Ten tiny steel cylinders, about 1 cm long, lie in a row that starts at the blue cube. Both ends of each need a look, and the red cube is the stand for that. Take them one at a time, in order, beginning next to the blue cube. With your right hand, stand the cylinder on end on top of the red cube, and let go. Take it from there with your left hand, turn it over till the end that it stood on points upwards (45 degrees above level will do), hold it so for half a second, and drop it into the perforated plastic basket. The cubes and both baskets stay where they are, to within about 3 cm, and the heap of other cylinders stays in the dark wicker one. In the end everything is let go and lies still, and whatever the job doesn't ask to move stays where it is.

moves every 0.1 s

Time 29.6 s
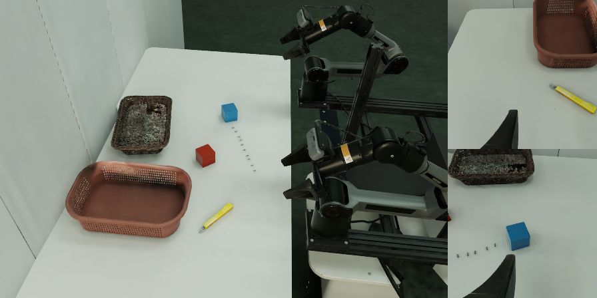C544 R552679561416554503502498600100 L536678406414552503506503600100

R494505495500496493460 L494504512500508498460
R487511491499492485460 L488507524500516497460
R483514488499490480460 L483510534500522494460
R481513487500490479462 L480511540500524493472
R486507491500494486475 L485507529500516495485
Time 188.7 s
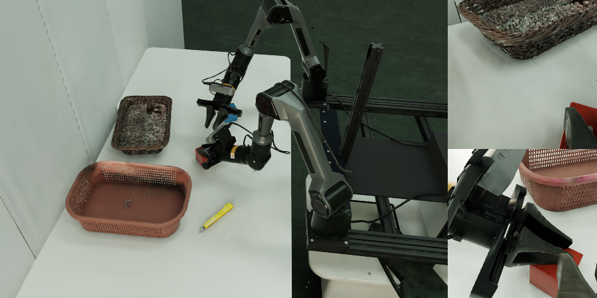C544 R490718499463540416408501540022 L482733489423536552556502583016

L500499500500500500495
L500499500500500500495
L500499500500500500495
L500499500500500500495
L500499500500500500495
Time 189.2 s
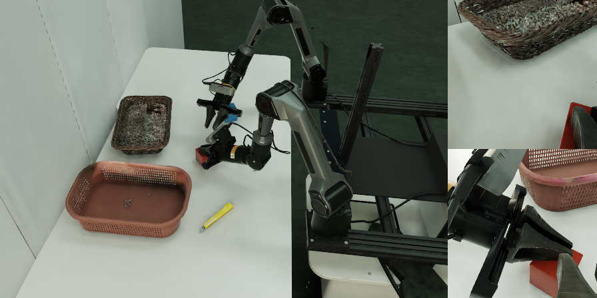C544 R490718499463540416408501540022 L482733489423536552556502583005

L500499500500500500495
hold
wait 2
R502499503504506498500 L496485497497504506508
R505498507508512496500 L493470494494508512500
R505499509509513495500 L494471494494508512500
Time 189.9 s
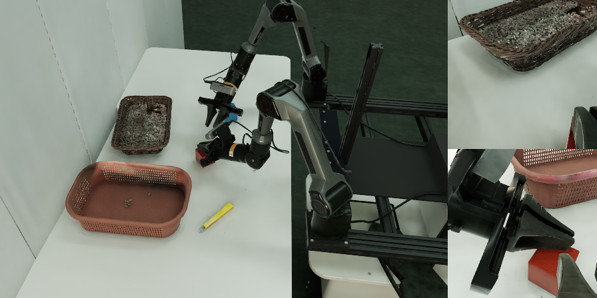C544 R490718500459544420411501546022 L480728489422533554559507580004

R509501507510514494500 L489471489493509513500
R512503506511514493500 L484471485493510513500
R514503505511513493500 L483472483493510513500
R516505502511513492500 L481474481493509513500
R519506500510512491500 L479478479492509512500
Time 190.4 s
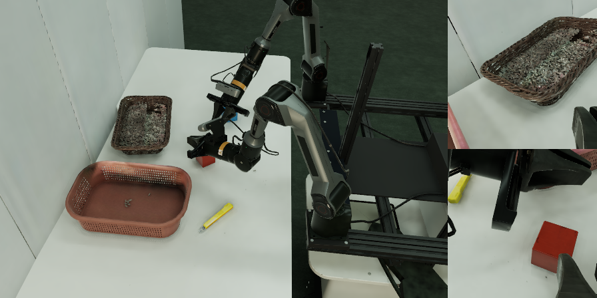C544 R495717500452558434419499559022 L472716483424524561565524572004

R522508499511512490500 L477479477492510512500
R517507501508510492500 L483485483494508508500
R518509499508509491500 L481485484494508509500
R522510496509508490500 L477485482494507509500
R526511493510509488500 L473483478493508511500
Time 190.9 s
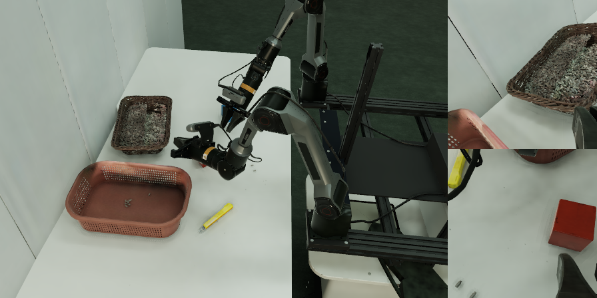C544 R503720497453570447426501567022 L462710474428519566568538563004

R520509496508508491500 L479486482495506508500
R518508495507508491500 L479487481495507508500
R518508493508507490500 L476488479495507508500
R522509490509506488500 L472487475494508509500
R518508493508505491500 L479494480495506505500
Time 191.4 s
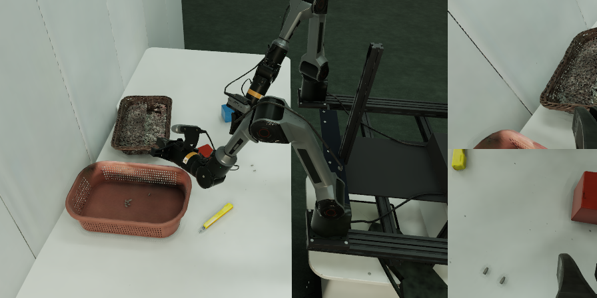C544 R511723493458581458432503574022 L451702465432513572567552554004

R518511494508506490500 L478498479495505504500
R518514494509507489500 L475498477495506505500
R520516493510507488500 L471496475495507507500
R516513496508506490500 L478498478496505505500
R515513497508507489500 L479498479496505505500
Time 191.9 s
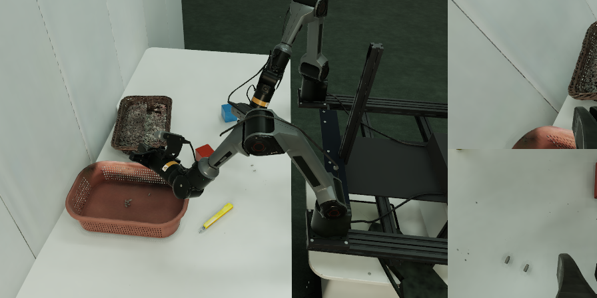C544 R516727489466589469439504579022 L440700456436512576565561545004

R516513496508508488500 L476497477496506506500
R518514495509508486500 L472494475496508507500
R515512497508506489500 L479496478498506505500
R517514497509508487500 L480497479497506505500
R519518495511510484500 L477498478497507506500
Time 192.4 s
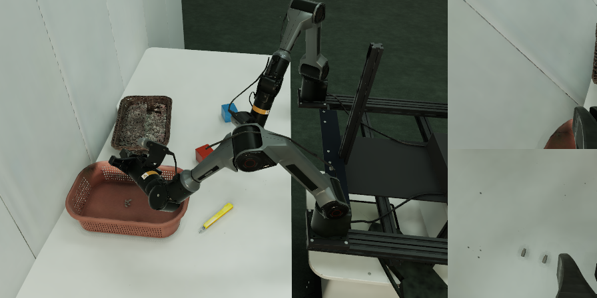C544 R521731485476595480448505585022 L429697447441509580561570537004

R520520495512513481500 L480499481497506505500
R520520496512515479500 L486501483498504503500
R517519499511515479500 L494502491486504520500
R516517500511515480500 L499503496474505539500
R513515503509513482500 L501503498464506554500
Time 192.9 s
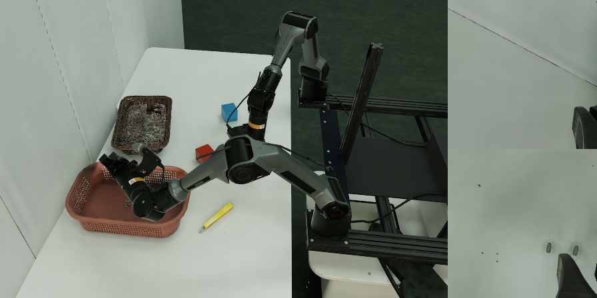C544 R525738481497600494466505594022 L424696443444508583539590517004

R511512505508512484500 L501503498460506559500
R508510507507510486500 L501503498460505560500
R507508506506509488500 L500503497460505560500
R507505506505506491500 L500502497460505560500
R507503506504505493500 L500502497460505560500
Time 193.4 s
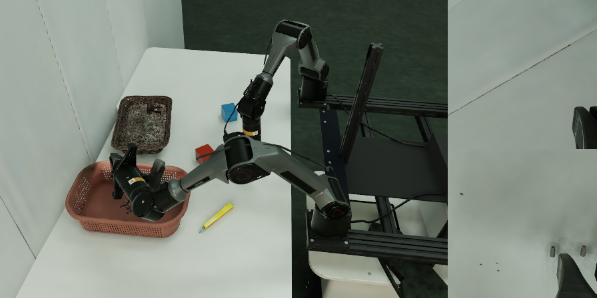C544 R526742481510599499478503597022 L424696443445509583457583463004

R501509508504503495500 L500502497460505561500
R496514509504501497500 L500501497462504558500
R496513509504500498500 L500501497473503541500
R500505505503500498500 L501501498485502522500
R502498501501500499500 L501501497495500508500
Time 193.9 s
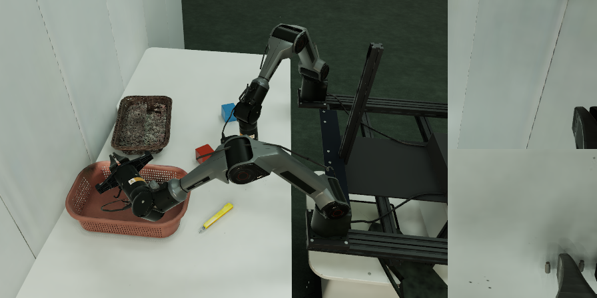C544 R525746482512599502480501598022 L424696443446509583420525445004

R503498501 L501501497
R503501503 L501501498
R503504503 L500500498
R503506503 L500500498
R503509504 L500500498
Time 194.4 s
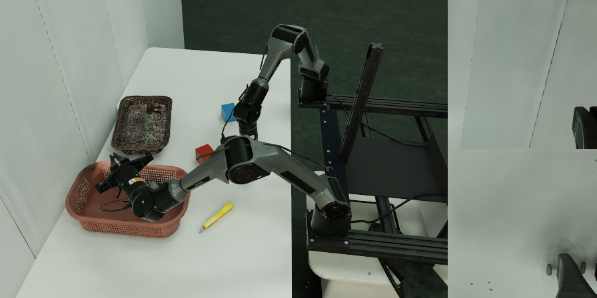C544 R524746482512599502480501598022 L424696443446509583420523445004

R503510504 L500500498
R504508504 L500500498
R504504503 L501500498
R504501503 L501500498
R504499504 L500500498
R503500504 L500499498
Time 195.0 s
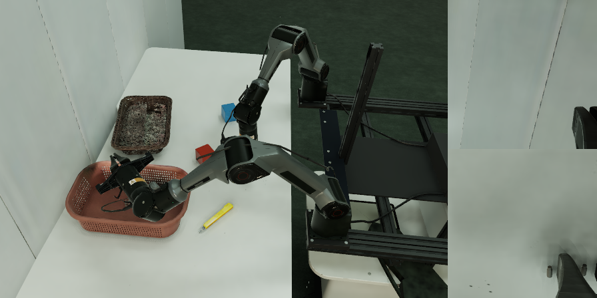C544 R525746482512599502480501598022 L424697443446509583420523445004

R503500504 L500499498
R504500504 L500498498
R504500504 L500499498
R503500504 L500499498
R503500504 L500499498
R503500504 L500499498
R504500504 L500498498
R504500503 L500498498
R503500503
R503500503
R502500503
R502500502
R503500503
R503500502
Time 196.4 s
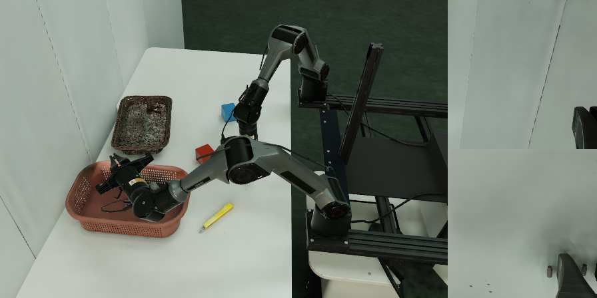C544 R525746482512599502480501598022 L424697442445509583420523445004

R502500502
R503500503
R502500503
R502500502
R503500502501500499495 L500500500500500500527
R503500502501500499495 L500501500500500500527
R502501503501500499495 L500500500500500500515
R502501503501500499495
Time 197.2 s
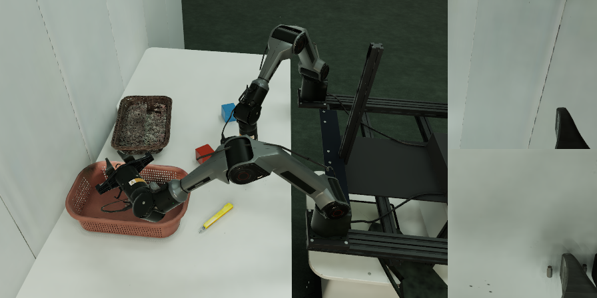C544 R525746482512599502480501598016 L424696442445509583420523445030

R502501503501500499495
R503502503501500499495
R503502503501499499495 L500501500513499480500
R503502503501499498495 L500501500526497460500
R503503504501500498495 L500500500536496445500
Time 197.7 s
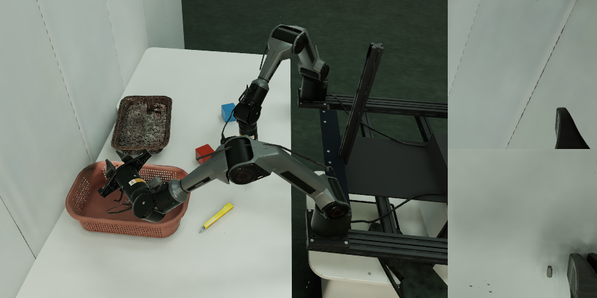C544 R524746482512599502480501598004 L424696442445509583431551449030

R504503503501500498495 L500501501539496440500
R503500502 L499501501540496439500
R503497502 L499501500540496439500
R500488502498496504500 L499501500540496439500
R496479501494493510508 L499502500540496438500
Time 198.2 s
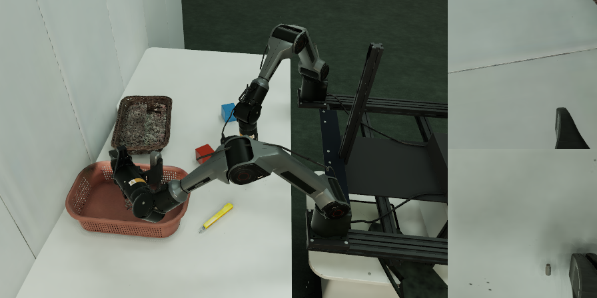C544 R524745482511599501479502598003 L424696442445508583504600493030

R494475503492489515500 L499503501540496438500
R491476503490486518500 L499503501540496438500
R490479504490484519500 L503499503534494455500
R489480505490484519500 L506494504527491471500
R487480505490484520500 L515492510521489481500
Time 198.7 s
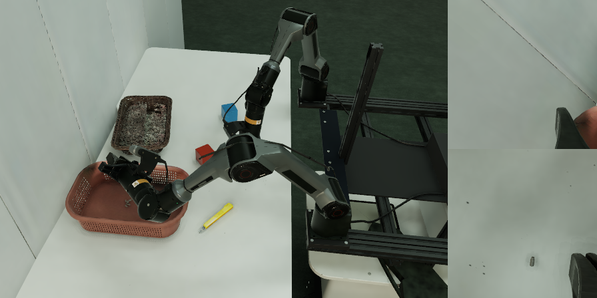C544 R520736484487598486462508592003 L426696441440505580559569541030

R484480505489485520500 L521489515519488484500
R482482506490486519500 L528492521517490484500
R481483507490488518500 L532495523515491484500
R484487507492490514500 L527499519511493487500
R485488506493491513500 L528502519508494488500
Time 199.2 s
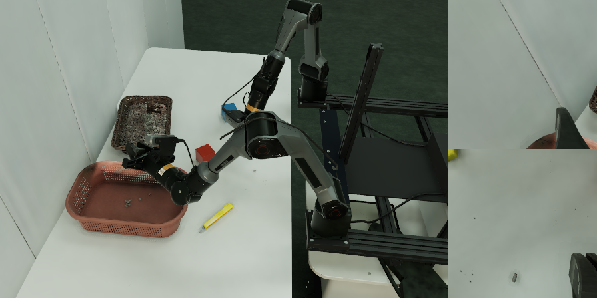C544 R513731486469590469445510583003 L438691449430501571564546562030

R485489506494491512500 L530503520507494488500
R484489507493491513500 L535505523507495488500
R488491505495493510500 L526505518505497491500
R487491505495494510500 L526506518504498491500
R485491505494493511500 L530508519503498491500
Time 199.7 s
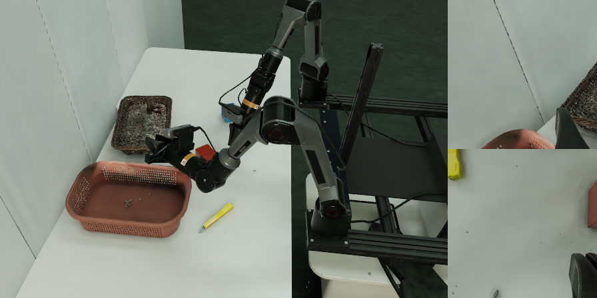C544 R507728487460582458437509577003 L451691456426504567565531570030

R482490507493492513500 L535510523504498489500
R486491505494493510500 L528509519503499492500
R486493504494493510500 L528511519502500492500
R485494504494493510500 L530512520501500491500
R483496505493493511500 L536514523502500490500
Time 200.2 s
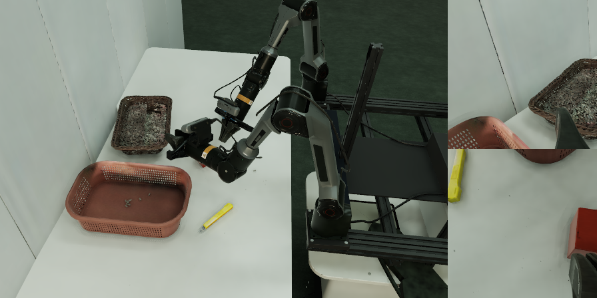C544 R499724489453570446430507571003 L464694464425510566566520572030

R488499504495493509500 L528512519501501492500
R489501503494493508500 L527515518500501492500
R488501502493492509500 L529518520500501491500
R485502502492491510500 L534521523499501489500
R490501501494493508500 L527518518499501491500
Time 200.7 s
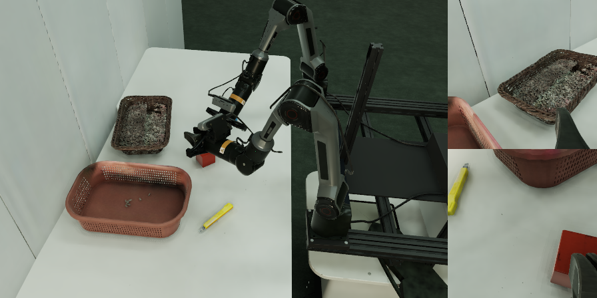C544 R492725490450558435423505564003 L476699471427517566568511573030

R490501499494492508500 L526521516498501491500
R488501497492491509500 L527525517498501491500
R485501497490490510500 L531530520497501489500
R490499497493493508500 L522524515497501492500
R491499495492493508500 L520530513496500491500
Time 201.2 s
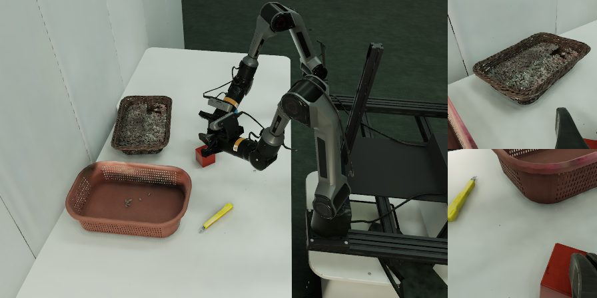C544 R487726490452545425417504555003 L486705477429525566568504573030

R491501494491492508500 L520537514494500489500
R492501495492492507500 L519536513494500490500
R494502495492492507500 L516537511494499491500
R495502494492493507500 L513536508494498492500
R497501495494494506500 L510531507495498493500
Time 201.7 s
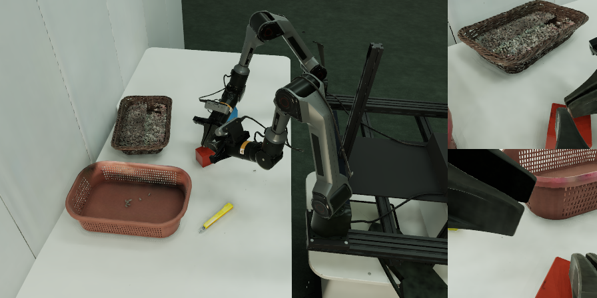C544 R484728487457533416412504547003 L492718480430536561566501575030

R498501496495495505500 L507526507496498494500
R498500496495495505500 L504523507496499495500
R498500497496496504500 L503520507497500496500
R499500498497497504500 L503516506497500497500
R499499499497498503500 L503514506497500497500
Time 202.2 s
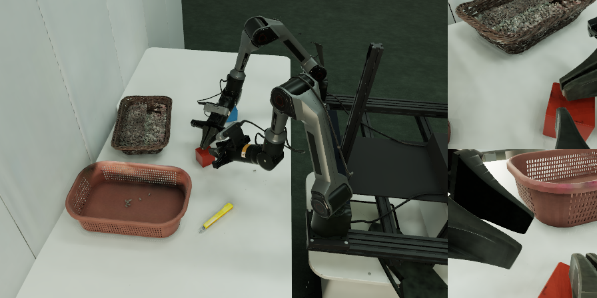C544 R484729486460526412409503542003 L493724481430542557563501577030

R500502500498498503500 L503510506
R500504501 L503508506
R501506502 L503507506
R501505502 L503507506
R500504502 L504507506
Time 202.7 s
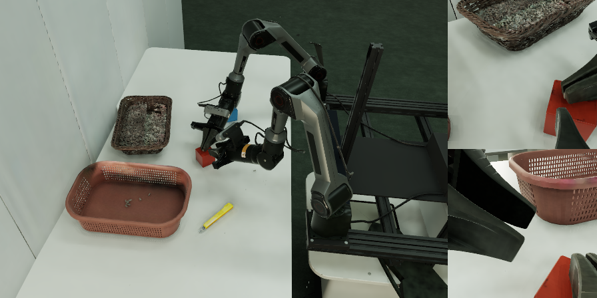C544 R484731486461525411409503541003 L493725481429543556563501578030

R500504502 L504506506
R500502502 L503506506
L503506505
L503505505
L503506506
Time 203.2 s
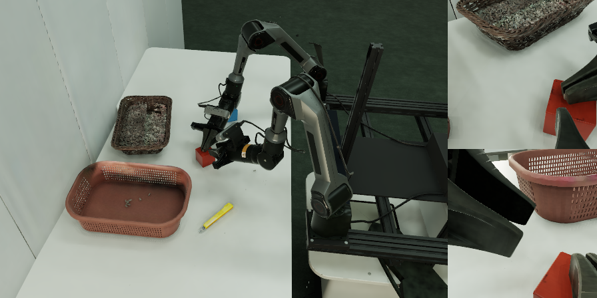C544 R484732486461524411409503541003 L493725481429543556563501578030

L503506505
L503506505
L503506505
L503505505
L503505505
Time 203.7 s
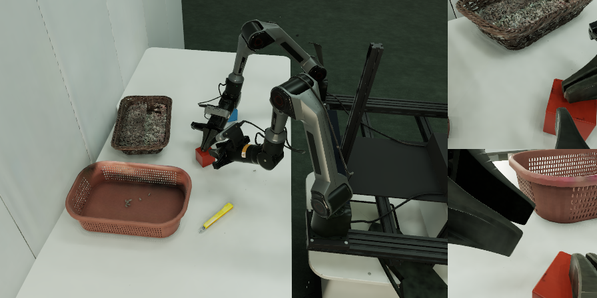C544 R484732487461524411409502540003 L493725481429543556563501578030

L503505505
L503504505
L503504505
L503504505
L503504505
L502503505
L502503504
L502503504
L502503504
L502503504
L502503504
L502503504
L502503504
L502502503
L502502502
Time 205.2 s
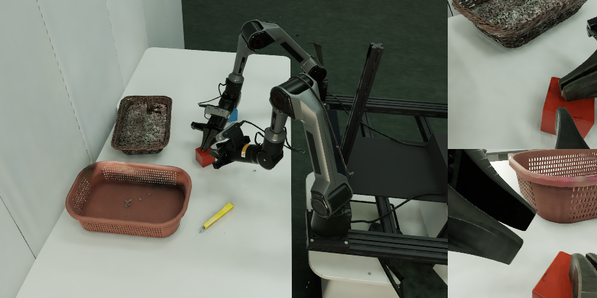C544 R484732487461524411409502540003 L493726482430544556563501577030

L502501501
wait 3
R500497500500500500520
R500495500500500500520
R500489500501500499511
R500484501502500499500
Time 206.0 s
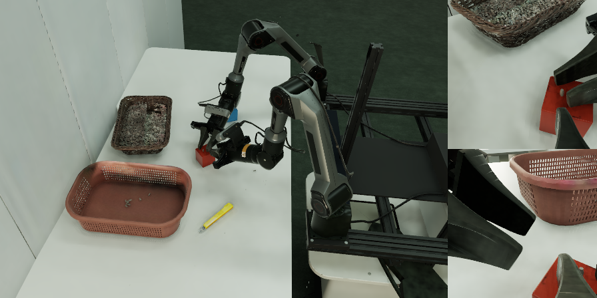C544 R484730486461523411408501540022 L493726482430544557564501577030

R506479513506501497500 L492502506501498502500
R512479524510501494500 L483503511503496503500
R514481529512501493500 L478501513504495504500
R512489530513502493500 L476501512504494505500
R511496527512503494500 L477501511503494504500
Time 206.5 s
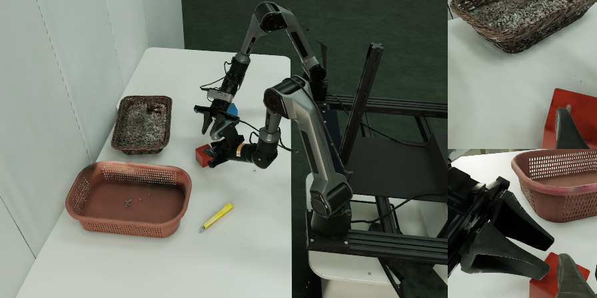C544 R488721495463535414408500540022 L488729486427541555561501579030

R510500523511503495500 L480502510503494504500
R508501519510503495500 L484501508502495503500
R505501513507502496500 L488503505502496503500
R502502508504502497500 L491504502502497503500
R501502505502502498500 L493503501502498502500
